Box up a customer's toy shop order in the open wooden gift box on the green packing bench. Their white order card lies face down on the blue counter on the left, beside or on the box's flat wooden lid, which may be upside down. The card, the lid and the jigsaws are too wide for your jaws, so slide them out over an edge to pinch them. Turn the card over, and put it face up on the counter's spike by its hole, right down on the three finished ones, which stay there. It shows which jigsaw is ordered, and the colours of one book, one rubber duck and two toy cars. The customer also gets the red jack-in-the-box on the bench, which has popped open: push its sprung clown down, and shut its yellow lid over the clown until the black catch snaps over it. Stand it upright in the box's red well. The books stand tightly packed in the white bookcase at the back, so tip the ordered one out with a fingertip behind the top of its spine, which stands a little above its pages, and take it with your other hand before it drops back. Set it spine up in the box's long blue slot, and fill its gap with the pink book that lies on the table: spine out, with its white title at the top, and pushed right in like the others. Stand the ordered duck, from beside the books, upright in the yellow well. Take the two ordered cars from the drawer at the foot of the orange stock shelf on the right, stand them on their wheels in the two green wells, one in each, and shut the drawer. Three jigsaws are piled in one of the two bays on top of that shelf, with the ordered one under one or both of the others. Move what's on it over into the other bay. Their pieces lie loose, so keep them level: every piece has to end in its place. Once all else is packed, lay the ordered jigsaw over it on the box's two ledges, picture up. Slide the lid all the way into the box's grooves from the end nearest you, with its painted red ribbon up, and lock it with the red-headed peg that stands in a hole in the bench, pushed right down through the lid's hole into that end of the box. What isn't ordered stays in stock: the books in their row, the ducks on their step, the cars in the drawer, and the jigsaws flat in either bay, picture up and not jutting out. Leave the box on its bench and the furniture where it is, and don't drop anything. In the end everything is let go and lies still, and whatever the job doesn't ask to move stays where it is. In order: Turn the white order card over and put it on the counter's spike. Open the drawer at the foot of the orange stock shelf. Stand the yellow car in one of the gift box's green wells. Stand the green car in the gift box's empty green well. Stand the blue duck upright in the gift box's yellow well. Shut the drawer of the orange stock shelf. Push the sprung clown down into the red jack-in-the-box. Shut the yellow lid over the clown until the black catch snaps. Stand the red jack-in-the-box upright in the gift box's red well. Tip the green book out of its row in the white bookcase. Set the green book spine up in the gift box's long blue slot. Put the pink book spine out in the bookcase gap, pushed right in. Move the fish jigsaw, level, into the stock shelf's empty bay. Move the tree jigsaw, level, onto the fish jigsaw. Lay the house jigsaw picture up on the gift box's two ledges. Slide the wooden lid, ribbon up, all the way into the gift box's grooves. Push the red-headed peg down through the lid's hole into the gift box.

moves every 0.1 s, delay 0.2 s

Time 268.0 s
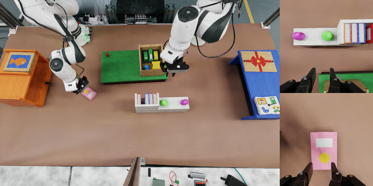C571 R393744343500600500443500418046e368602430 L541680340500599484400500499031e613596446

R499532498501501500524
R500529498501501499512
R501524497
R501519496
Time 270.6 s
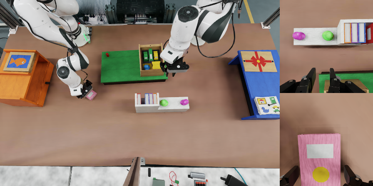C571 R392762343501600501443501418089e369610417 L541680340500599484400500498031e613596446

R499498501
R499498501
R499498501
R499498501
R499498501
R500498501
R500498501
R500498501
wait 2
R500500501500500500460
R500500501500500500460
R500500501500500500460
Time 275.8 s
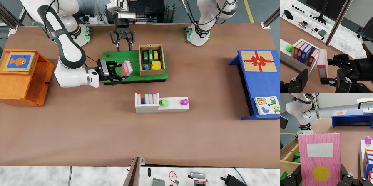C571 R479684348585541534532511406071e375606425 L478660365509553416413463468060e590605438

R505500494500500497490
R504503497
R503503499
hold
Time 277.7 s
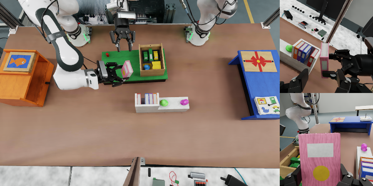C571 R481682345587536533532508406071e375607422 L478660365509553416413463468060e590606438

R499502502 L502506488
R499501501 L504511478499499499500
L504515472
L500515478
L497516481
L495514484
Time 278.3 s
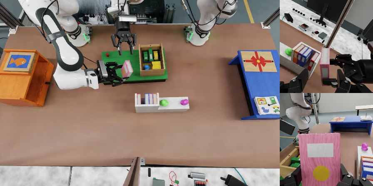C571 R480682346587537533532509406071e375607423 L481662358511551415413463467060e590606437

L495513484
L495512485
L495511487
L494510489
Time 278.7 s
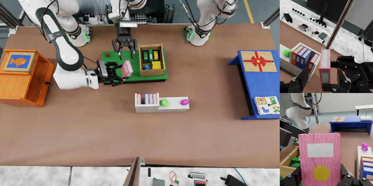C571 R480682346587537533532509406071e375607423 L482665355511551415413464467060e589607435

L494509489
L494509489501501501500
L494509490
L493508492
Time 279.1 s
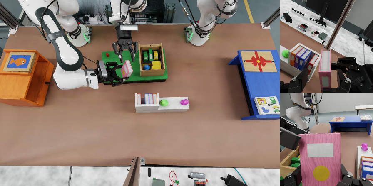C571 R480682345587537533532509406071e375607423 L482666352511551414413464467060e589607434

L493507495
L493506496
L493505497
L493505497
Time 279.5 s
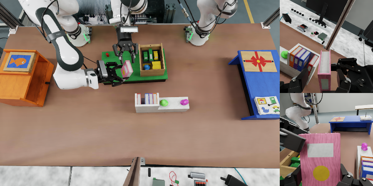C571 R480682345587537533532509406071e375607423 L482667350511550414412464468060e589608434

L493505497
L494504497
L495503497
L496501498
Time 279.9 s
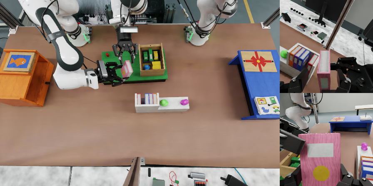C571 R480682345587537533532509406071e375607423 L482668350510551414412464468060e589608433

L497500499
L498499500
L499499501
L499499502
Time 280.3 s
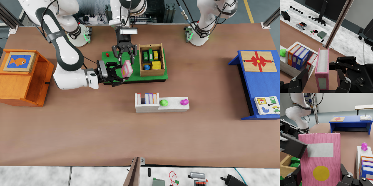C571 R480682345587537533532509406071e375607423 L481669349510552415413463468060e588609432

L499499502
hold
hold
hold
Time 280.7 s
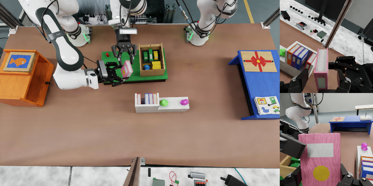C571 R480682345587537533532509406071e375607423 L480668349509552415413463468060e588609432

L501500500499499500460
L501500500499499500460
L501500500500499500460
L501500501500499500460
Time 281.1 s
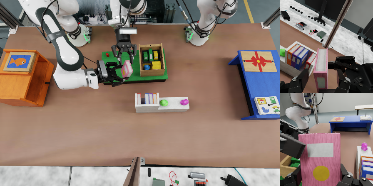C571 R480682345587537533532509406071e375607423 L480668349509552415413463468051e588609432

L501500501500499500471
L501500501500500500475
L501500501500500500475
L501500501500500500475
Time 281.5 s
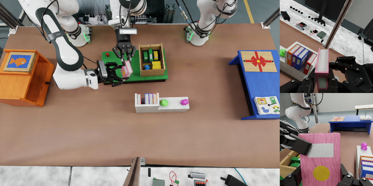C571 R480682345587537533532509406071e375607423 L480668349510551415413463468025e588609432

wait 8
R500500501500500500519
R500500501500500500519
R500500501500500500519
R500500501500500500512
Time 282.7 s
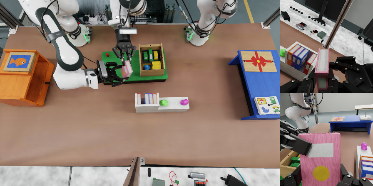C571 R480682345587537533532509406074e375607423 L480668349510551415413463468025e588609432

hold
R498500499
R498500499
R498500499
R498500499
R498500499
R498500499
R498500499
hold
R474490491
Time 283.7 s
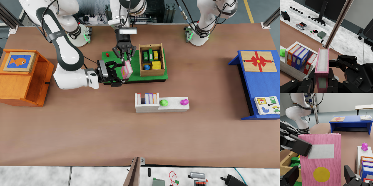C571 R480682345587537533532509406090e375607423 L480669349510551415413464468025e588609432

R449480483
R424480488503506505500
R409483496506513509500
R406492512509519514500 L512519494501497493490
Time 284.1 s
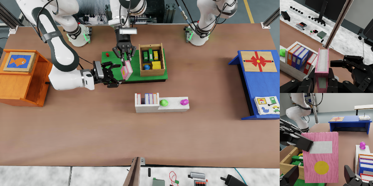C571 R470679341587537531530509405090e372605426 L480669349510551415413463468025e588609432

R408499528511522517500 L524538487503495486490
R410503536511524519500 L533556482505493480490
R411506537511526520500 L533567481507493477490
R410507535511527520500 L528574482507494478490
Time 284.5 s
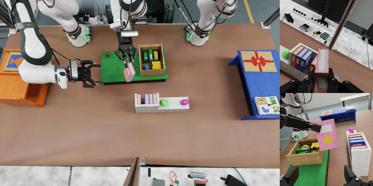C571 R444677341587546520511521403090e367599437 L485673347516551415412469465025e588610431

R410507533511527520500 L523577484507495479490
R410506531511527519500 L516577487506496482490
R411506528510527519500 L510575488504497484490
R411505527510527519500 L501550491502499489490
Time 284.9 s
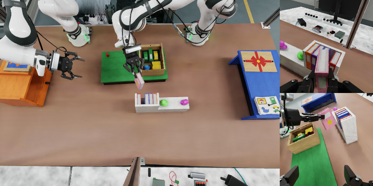C571 R416680350578562504479532408090e365594459 L497695342532552421411488457025e583616426

R412505526510527519500 L493526492500500492490
R412504525510526518500 L489507494499501495490
R412504525510526518500 L488496494498501497490
R411504524510526518500 L489494495498502497490
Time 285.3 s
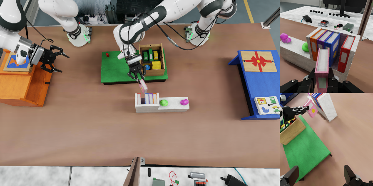C571 R387682358563577493448535422090e366594476 L501712341538552424411498454025e579623421

R411504523510527518500 L491496495498502496490
R411503522510527519500 L492500496499501496490
R412503522510526519500 L494504498
R412503522510526519500 L496506498
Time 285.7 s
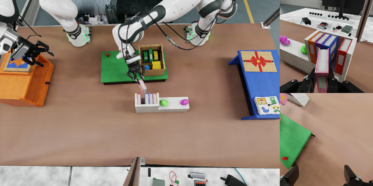C571 R359684366544589488423530444090e371595483 L500710340538550422411498455025e578624421

R412503521510526519500e505500495 L498505498
R411503520510525519500e501498489
R412502519510525518500 L500498500
R410503515509523517500 L501496501
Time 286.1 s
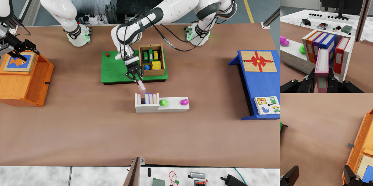C571 R331686375521597490406518472090e375596483 L498711339539549423411500455025e576627420

R407506512509522515500 L501497502
R405513503508516510500 L502498501
R404520496506510506500 L503498500
R430518490504505502500 L503499500
